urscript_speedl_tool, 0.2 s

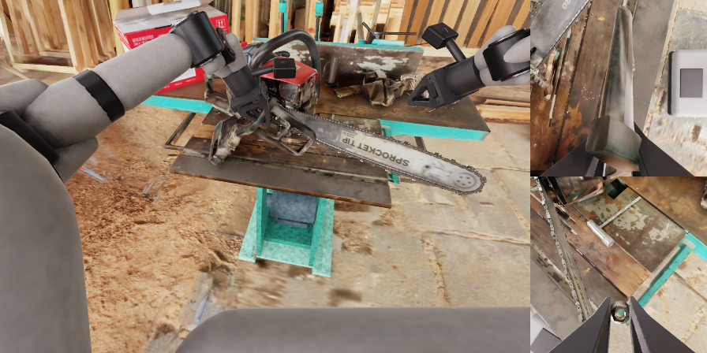R 317 288 511, -33 74 59, 87 -2 50, 15. L -3 332 506, 45 89 5, 1 5 -100, 17. Base. Camera 496, -1 71 70, 100 1 0

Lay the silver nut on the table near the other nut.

speedl(in_tool([-0.038, 0.105, -0.036, -0.11, -0.02, 0.13]), a=5) # right
rq_move(229) # right
speedl(in_tool([0.043, 0.009, 0.065, -0.05, -0.26, 0.05]), a=5) # left
rq_move(255) # left
set_base([0.000, 0.000, 0.00])
